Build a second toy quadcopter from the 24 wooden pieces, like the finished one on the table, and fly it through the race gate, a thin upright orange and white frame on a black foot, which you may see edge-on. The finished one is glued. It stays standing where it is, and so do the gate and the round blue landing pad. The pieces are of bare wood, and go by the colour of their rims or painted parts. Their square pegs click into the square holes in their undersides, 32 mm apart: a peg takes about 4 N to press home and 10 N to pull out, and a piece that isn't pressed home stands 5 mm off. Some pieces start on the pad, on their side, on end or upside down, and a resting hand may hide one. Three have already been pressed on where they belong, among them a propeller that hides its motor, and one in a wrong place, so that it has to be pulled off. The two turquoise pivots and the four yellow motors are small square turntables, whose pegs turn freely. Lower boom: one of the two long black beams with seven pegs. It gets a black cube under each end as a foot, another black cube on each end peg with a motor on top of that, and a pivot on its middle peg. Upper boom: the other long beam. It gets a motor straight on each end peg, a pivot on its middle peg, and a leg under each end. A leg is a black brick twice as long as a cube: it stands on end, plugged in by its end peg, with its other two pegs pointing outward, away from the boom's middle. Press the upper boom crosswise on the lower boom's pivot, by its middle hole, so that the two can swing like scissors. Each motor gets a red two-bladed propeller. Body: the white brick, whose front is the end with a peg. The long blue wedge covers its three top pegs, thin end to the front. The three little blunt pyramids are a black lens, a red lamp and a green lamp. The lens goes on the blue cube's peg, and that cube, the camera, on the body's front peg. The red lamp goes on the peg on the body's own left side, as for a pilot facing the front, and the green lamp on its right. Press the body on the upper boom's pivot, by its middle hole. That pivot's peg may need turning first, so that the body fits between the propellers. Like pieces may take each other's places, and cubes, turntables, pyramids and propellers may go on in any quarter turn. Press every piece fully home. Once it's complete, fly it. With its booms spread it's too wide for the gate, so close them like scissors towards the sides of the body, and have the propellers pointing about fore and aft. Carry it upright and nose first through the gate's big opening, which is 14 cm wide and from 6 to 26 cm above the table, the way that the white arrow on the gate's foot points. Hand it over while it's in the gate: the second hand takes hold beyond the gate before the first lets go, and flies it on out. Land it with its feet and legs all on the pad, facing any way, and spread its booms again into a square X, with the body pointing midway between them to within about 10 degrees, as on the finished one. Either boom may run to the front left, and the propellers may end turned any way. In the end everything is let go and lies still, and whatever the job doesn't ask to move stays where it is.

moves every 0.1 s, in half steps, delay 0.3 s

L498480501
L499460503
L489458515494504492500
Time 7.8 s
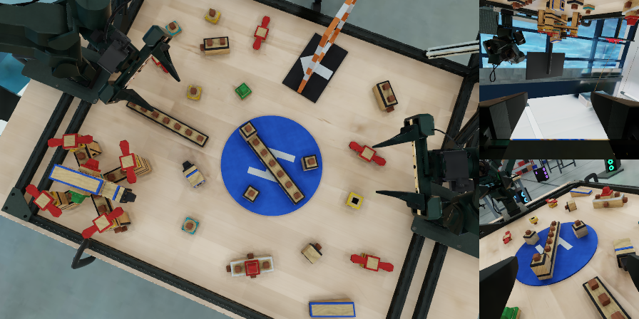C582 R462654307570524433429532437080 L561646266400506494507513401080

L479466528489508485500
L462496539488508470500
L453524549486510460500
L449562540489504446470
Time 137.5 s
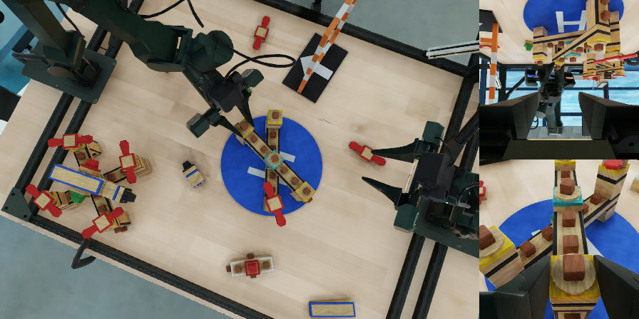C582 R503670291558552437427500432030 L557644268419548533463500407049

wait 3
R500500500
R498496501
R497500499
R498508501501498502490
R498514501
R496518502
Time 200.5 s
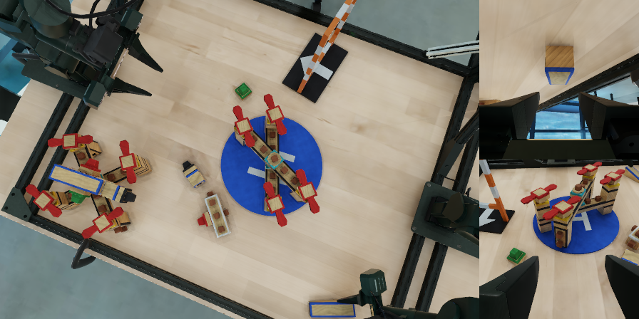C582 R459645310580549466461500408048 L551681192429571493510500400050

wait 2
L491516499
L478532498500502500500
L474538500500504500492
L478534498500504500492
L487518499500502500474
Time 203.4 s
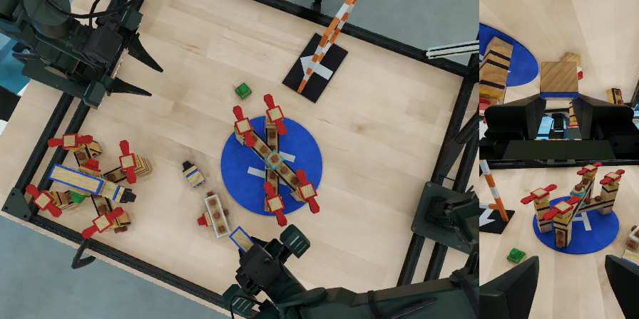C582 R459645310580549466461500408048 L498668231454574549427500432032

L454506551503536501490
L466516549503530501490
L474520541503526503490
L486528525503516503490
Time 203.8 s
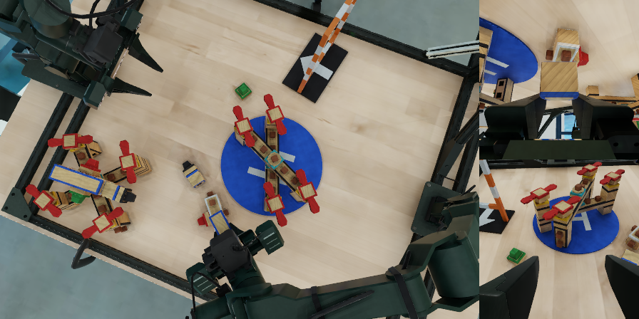C582 R459645310580549466461500408048 L487668240467573560412501452032

L493532514503508501490
L495522504
L498508501
L498496501
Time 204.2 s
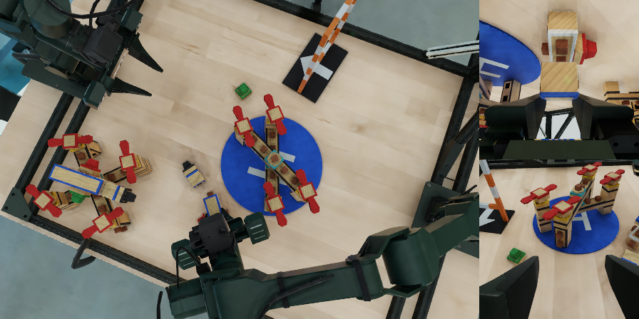C582 R459645310580549466461500408048 L483673247476571566406501466032

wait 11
L501506502
L501512502
L499512498
L500508500
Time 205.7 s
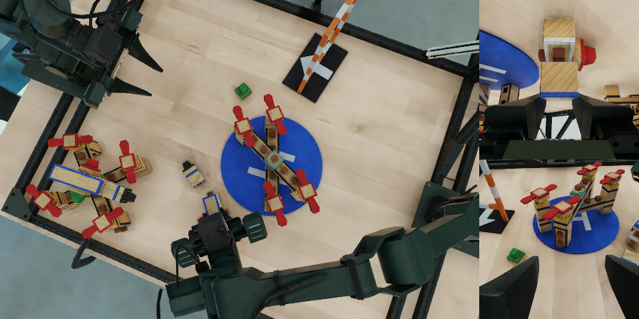C582 R459645310580549466461500408048 L482675247477571567406501466032

L500508500
L500508500
L500506500
L500506500
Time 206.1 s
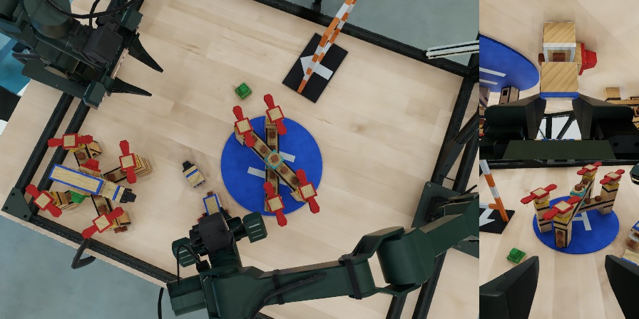C582 R459645310580549466461500408048 L482677247477571567406501466032

L499504498
L500502496
L501500497
L504502500
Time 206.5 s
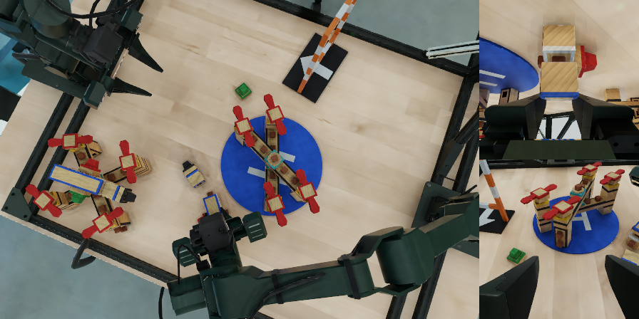C582 R459645310580549466461500408048 L482678247477571567406500466032

L503504503
L500502504
L496500502
L496502500
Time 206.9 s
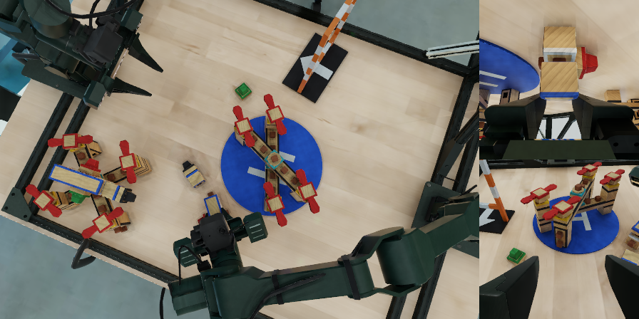C582 R459645310580549466461500408048 L483678247477571567406501466032

L497504497
L501508497
L504510498
L502512499499500498490
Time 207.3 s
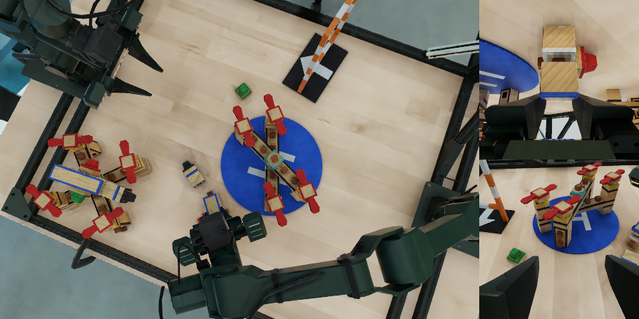C582 R459645310580549466461500408048 L482678248477571567406500467032

L501512497
L502514499498500496490
L504518498
L503520497
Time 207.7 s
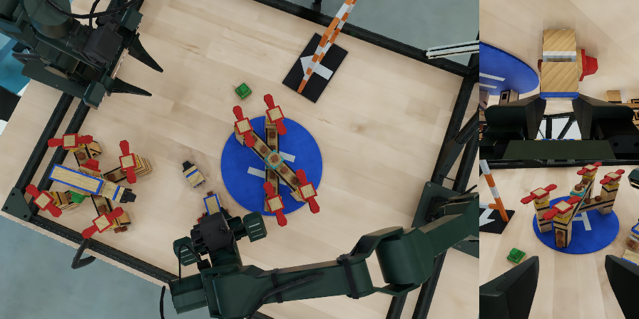C582 R459645310580549466461500408048 L482679248476570567406500466032

L506522498498500496490
L506520500
L506520498
L506518498
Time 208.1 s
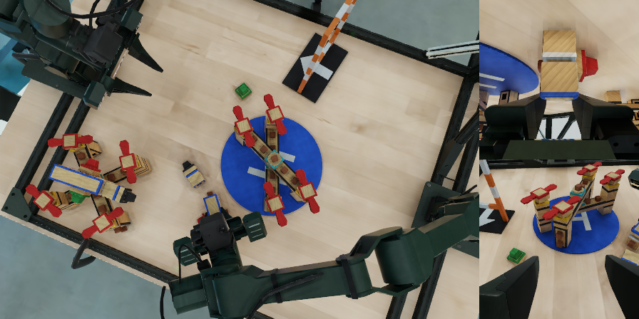C582 R459645310580549466461500408048 L482679248476570567406501466032

L506516498
L504514500
L503506501
L498496501500500500490
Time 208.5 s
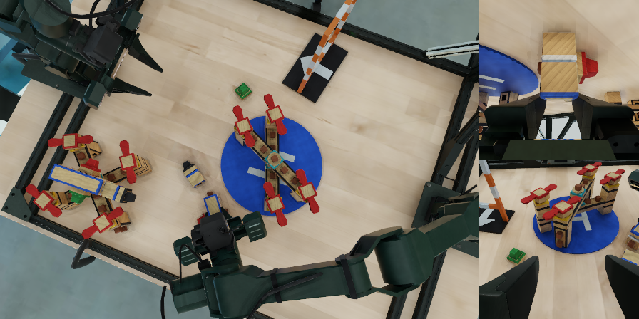C582 R459645310580549466461500408048 L482680248476570567406500466032

L497494499
L498492501501500502490
L498494501
hold
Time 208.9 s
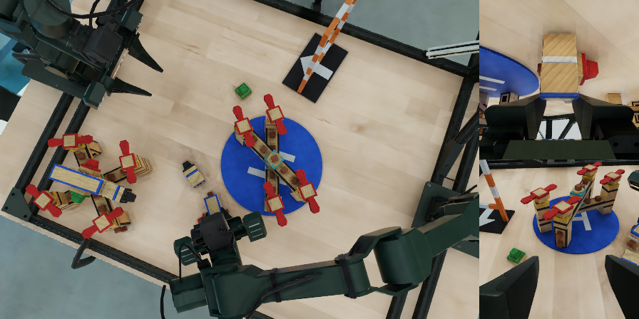C582 R459645310580549466461500408048 L482681248477571567406501467032

hold
hold
R500496496504502505500
R503496490507504512500 L501502502
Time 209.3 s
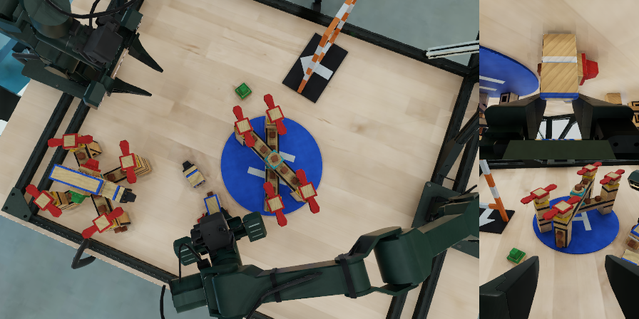C582 R459645310580549466461500408048 L482680247477571567406501467032

R509492479513508521500 L500500500500500500519
R513490473518512527500 L500500500500500500519
R517494463524514533500 L503484490500500500515
R520502459526516537500 L509470479
R524508453527518539500 L517460456515502505500
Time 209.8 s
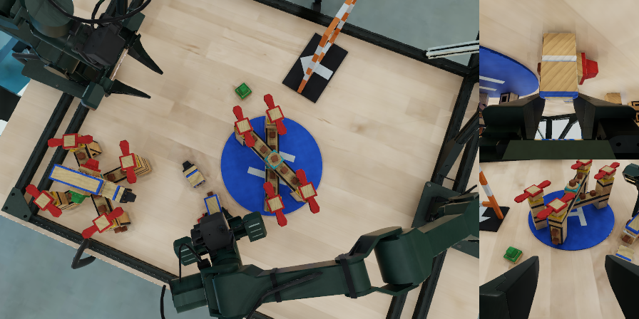C582 R460642307575557466457502410048 L482680248477571567406500467041

R527514454529516538500 L524460443529502508500
R524524449529518538500 L518478449534500510500
R524530447528518536500 L509496464532498511500
R524538447530518535500 L500514496520498507500
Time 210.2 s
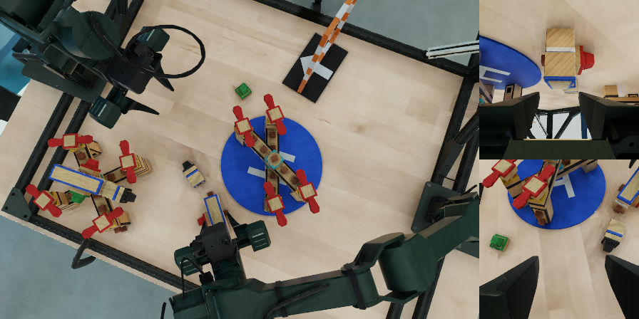C582 R464644299552581472447506416048 L484674242476566571406501467050

R520544444530518535500 L495524515510498503500
R514554445530518535500 L495518515
R512560445530520535500 L498506505
R507572448532520537500
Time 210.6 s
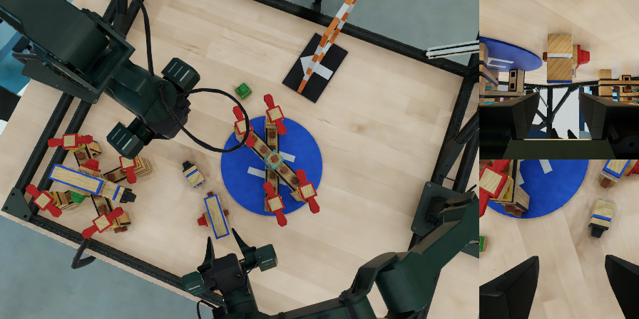C582 R469651288526595485435506424048 L486673237471551581406501466050

R504576451531520535500
R496586458531518533500
R490592465528518532500
R491578482519512520500
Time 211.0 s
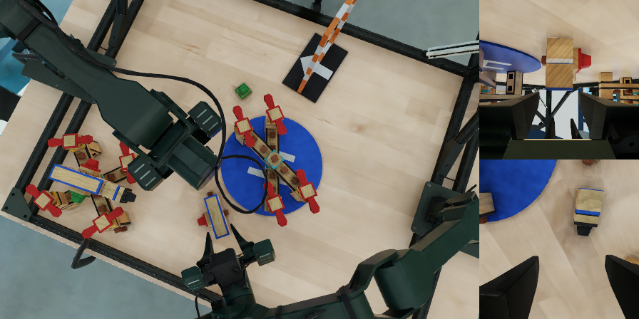C582 R470664277501600504424504435048 L486675238471550582406502466050

R490562497510506509500
R494534502
R498514501
hold
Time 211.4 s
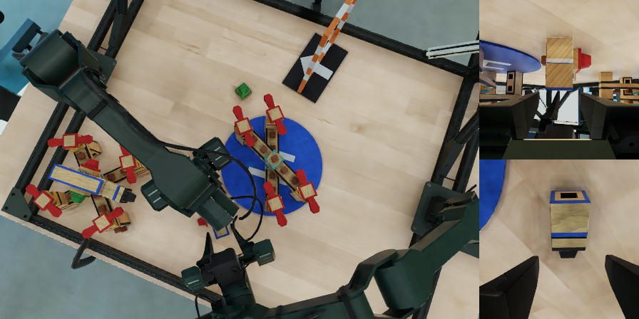C582 R468679272485597521417499444048 L486675238471550582406502466050

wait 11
R498518505 L495514515
R494538507 L492526527
R495544509500500500493 L489534532500502500492
R495540509500500500493 L490530528500502500492
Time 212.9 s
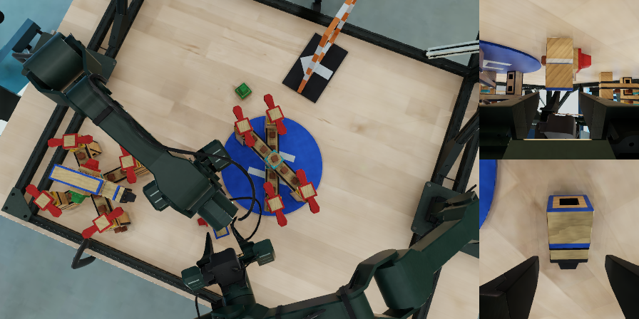C582 R468684272485596522417500444048 L485675238471550582406501466050

R499522507500500500474 L495516513500500500474
R499510503500500500478 L500506504500500500478
R500502500500500500486 L500500500500500500487
R500500500500500500490 L499500498500500500490
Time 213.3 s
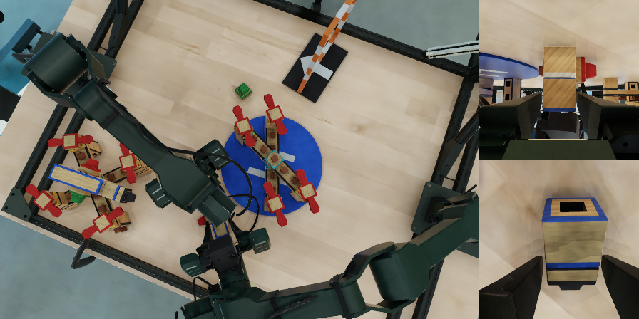C582 R467691274485596522417500444039 L484681244472550582406501467039

R498500501500500500490 L500500500500500500490
R500500500500500500490 L498500501500500500490
L500502500
hold
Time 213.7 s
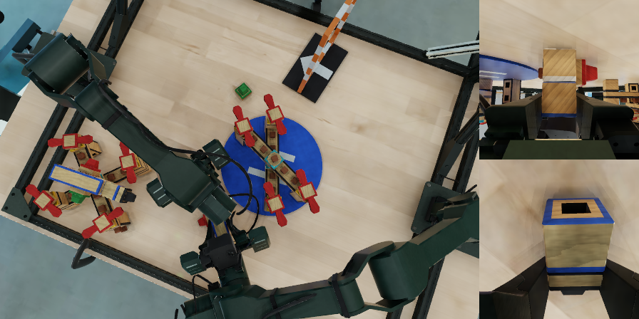C582 R467692274485596522417500444031 L484681244472550582406501467031

L505490481501496502490
L508480467499492503490
L525456440499484498490
L538438424500478496490
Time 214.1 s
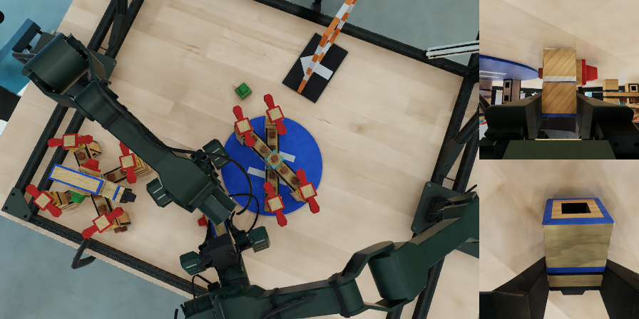C582 R467692274485596522417500444031 L484681244472550582406502467031

L562420425501474487490
L579412435502474478490
L596410461505474470490
L602410475505474465490
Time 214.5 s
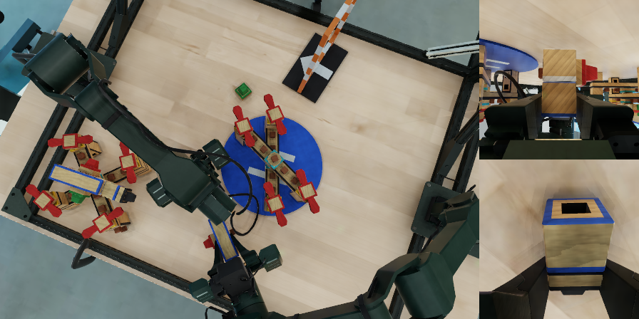C582 R467692274485596522417500444031 L489671231463551578411502455031

R500478500 L595418496509466458490
R498456501 L584420511511460452490
R489418509493494499490 L563434528515450446490
R477390518485490495490 L542444535515446446490
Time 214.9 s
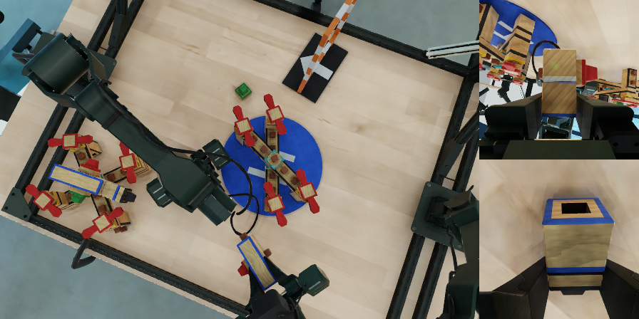C582 R467691274485596522417500444031 L508653223460557572423521440031

R463378530476484495490 L525454540519442451490
R455378538472480494490 L516458539519442458490
R469396526455470490490 L513460538521440461490
R487412510441462487490 L514458535523438462490
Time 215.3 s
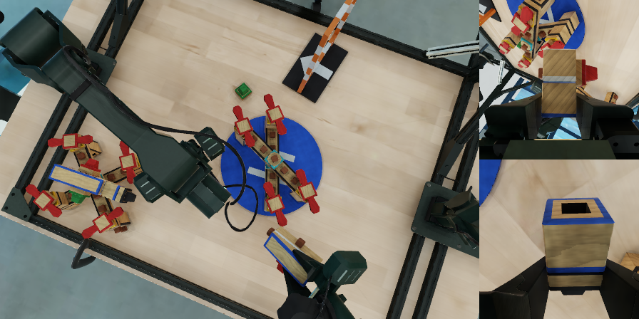C582 R464674276486598515420498441031 L520640229458565563461550423031

R512424493431462485490 L516460534528438467490
R529428486428464482490 L516458534530436468490
R545432484426470478490 L519460536534436471490
R555432482423474475490 L520456533535436475490
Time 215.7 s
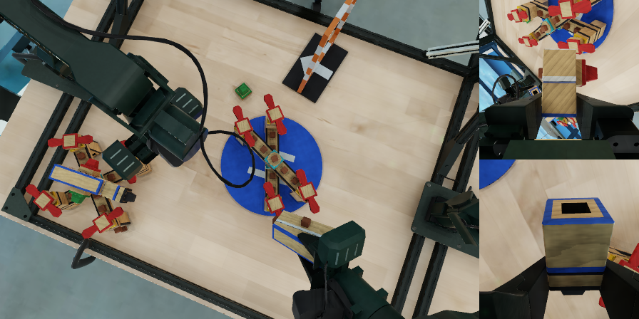C582 R460653280494598480434481428031 L523632236451569554509566425031

R559462480436484476490 L517460532541438479490
R562486477448490478490 L517462530544438482490
R557528470465496484490 L502476532547440483490
R555558465474498489490 L486484534547442483490
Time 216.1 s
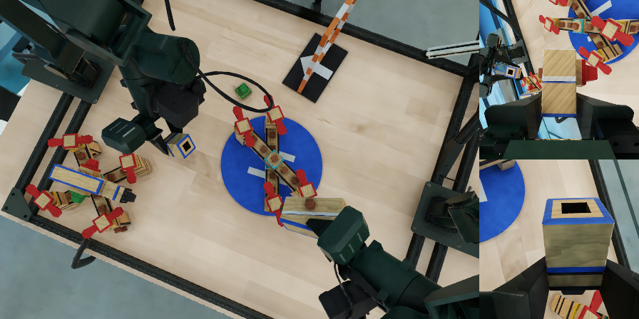C582 R468642277514579440444456430031 L526625242443568547547573451031

R543562467482500494490 L459502543550446486490
R535550475487500495490 L440512548549448488490
R529518486492500497490 L424528562549454493490
R524494495 L419536572545462494490
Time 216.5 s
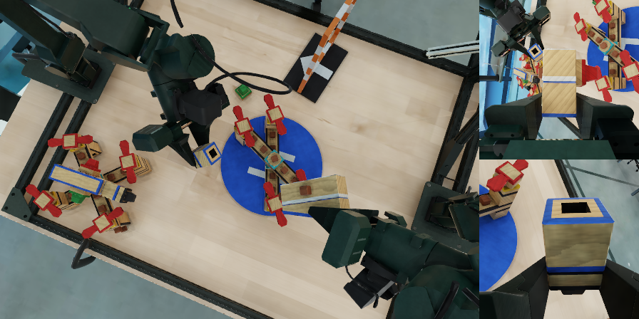C582 R480645271526557422441445441031 L527619249433562541567574498031

R515486500 L438534564537474496490
R507494501 L460522551528482499490
L482510525513490499490
L494504507504496498490
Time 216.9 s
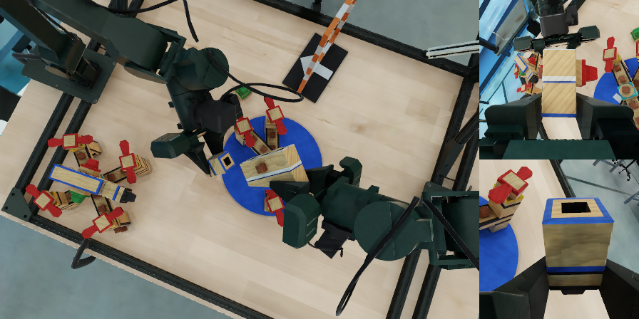C582 R487650268527551418440442444031 L512625263423553536564562546031

hold
hold
hold
hold
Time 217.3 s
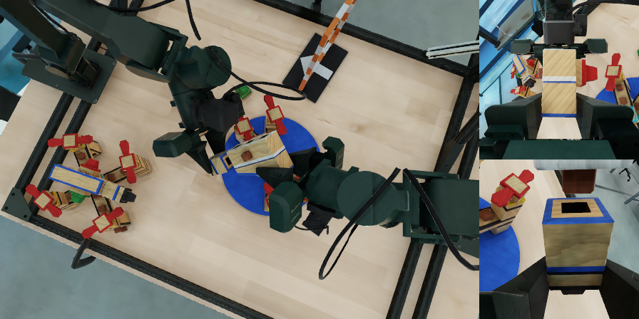C582 R487650268527551418440442444031 L508627267421550535561557555031

R503494501
R506490504497500499490
R506492504
R505494502
R504496500
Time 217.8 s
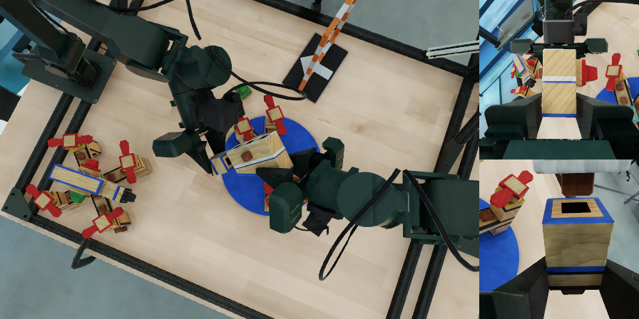C582 R487649268527551418440442445031 L508627267421550535561557555031

R504496500
R503498501
R503498501
R503498501
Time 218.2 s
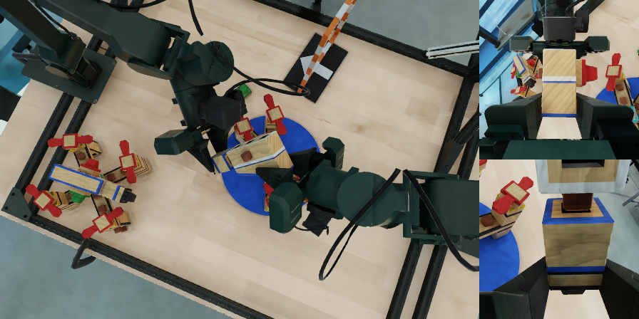C582 R488648268527550418440442445031 L508627267421550535561557555031

R499496498
R498498501
R500498504
R502500506
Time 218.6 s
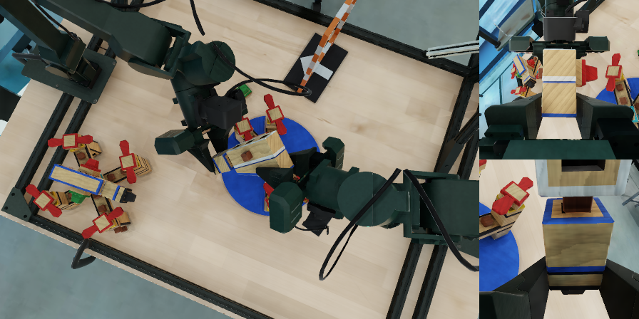C582 R489647268527550418440442445031 L508627267421550536561557555031

R504502505
R504500500
R505498496
R504496498 L500502500
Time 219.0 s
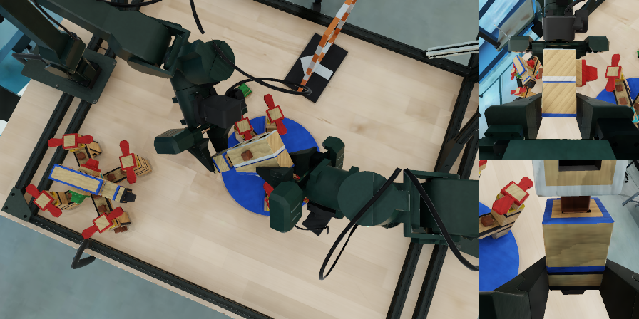C582 R488647268527550418440442445031 L508627268421550536561557555031

R505494502 L499504498
R507490501 L502504499
R507488501500498496490 L501506497
R509488501 L499506498499498498490
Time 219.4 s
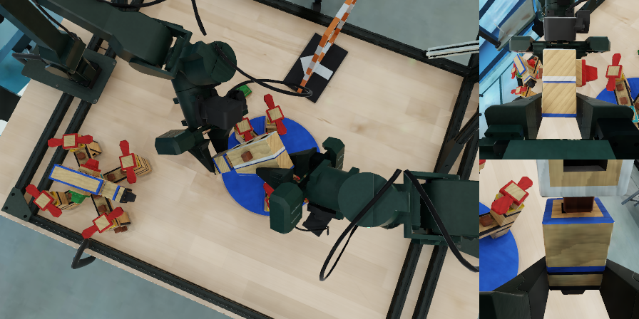C582 R489647268526550418440441445031 L508627267421550536561557555031

R510488503 L499508498
R510486503 L499510498
R512484504498498494490 L499510498
R512484504498498494490 L498514496498498496490
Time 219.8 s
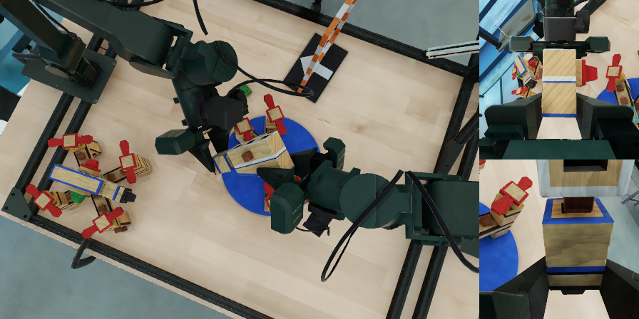C582 R489647268526551418440441445031 L508627267421549536561558555031

R512484504498498494490 L499514498
R512484502500498494490 L498512496
R512486502500498494490 L498512496
R510486503500498494490 L498512496
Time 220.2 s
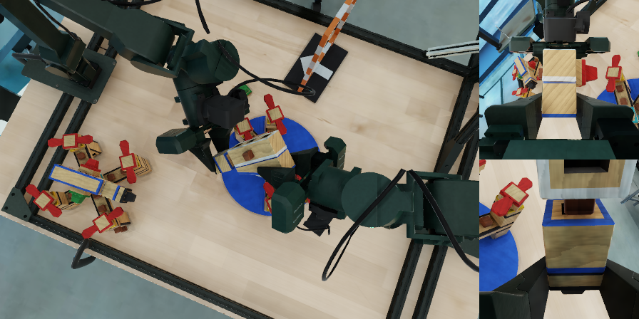C582 R489647268525551417440441446031 L509626268421549536560558555032

R510488503 L499510498
R506494504498498496490 L500508500
R503498501499498498490 L500502500499500498490
R500500500 L498500501
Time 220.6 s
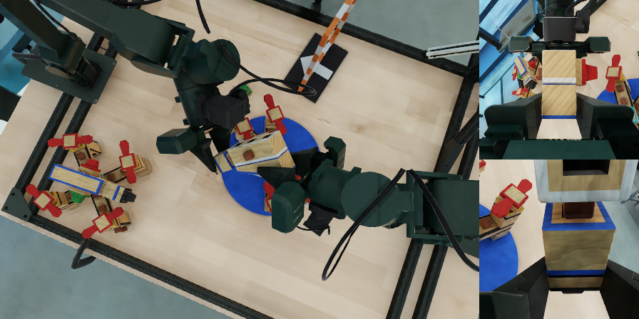C582 R489646268525551417440441446031 L509627268420549536560558555032

R500500500500500500490 L497500499500500500490
hold
R503498503
R503498503
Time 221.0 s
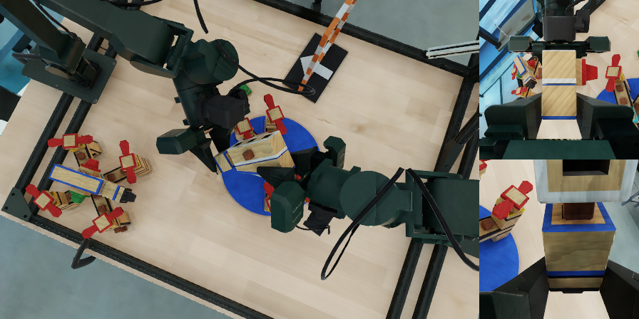C582 R490646268526550418440441445031 L508627268421550536561558555032

R503496501 L500506500
R503498501
R503496501
R503496501
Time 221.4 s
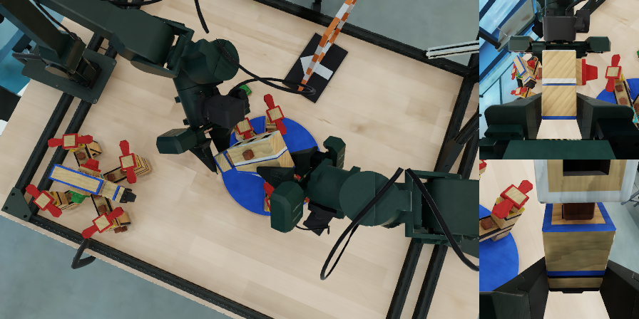C582 R490646268526550417440441446031 L508627268421550536561557555032

R503496501
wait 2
R493508499
R483518496
R486516497
R490510497
R496506500 L500496500
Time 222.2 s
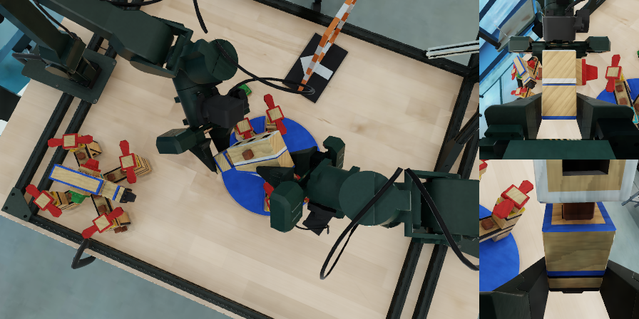C582 R489647268527550418440442445031 L508627268421550536561557555032

R496506500
R496504500
R496504500
R497504499
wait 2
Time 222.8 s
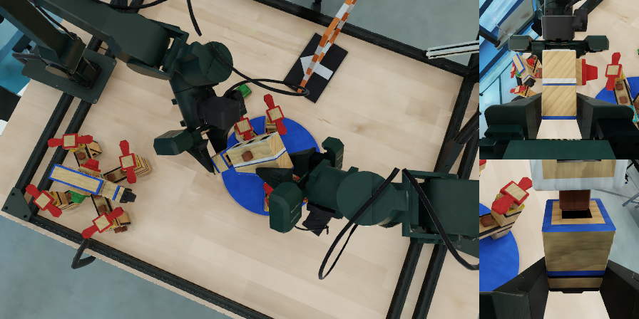C582 R488648268527550418440442445031 L508628267421550535561557555032

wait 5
R499500503504504505490
R496502506507506508490
R494498507509508507490
R494500507509508507490
R498496505507508508490
R502494504507506506490
